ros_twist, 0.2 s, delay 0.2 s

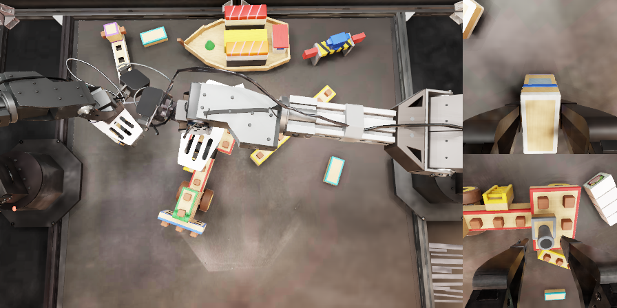R 79 55 137, 2 2 -100, 94 -34 1, 35. L 121 271 19, 0 -1 -100, -63 -78 1, 31. Camera -29 15 697, 13 0 -99, -1 -100 0

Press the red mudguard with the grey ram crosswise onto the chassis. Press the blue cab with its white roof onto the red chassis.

right_twist: {linear: {x: 0.001, y: -0.002, z: -0.003}, angular: {x: 0.00, y: 0.00, z: 0.00}}
right_gripper: {position: 0.035}
left_twist: {linear: {x: 0.000, y: 0.000, z: 0.000}, angular: {x: 0.00, y: 0.00, z: 0.00}}
left_gripper: {position: 0.000}
